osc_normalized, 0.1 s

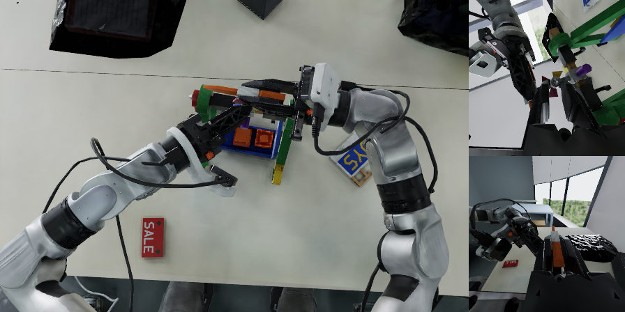R 368 21 278, 9 100 0, 99 -9 6, 11. L 354 26 233, 66 -72 -21, 10 36 -93, 15. Camera 145 19 834, 24 2 -97, 10 -100 0

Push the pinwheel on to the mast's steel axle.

[0.008, -0.002, 0.002, 0.001, -0.001, -0.007, 1.00, -0.008, -0.007, -0.006, 0.001, 0.002, -0.014, 1.00]
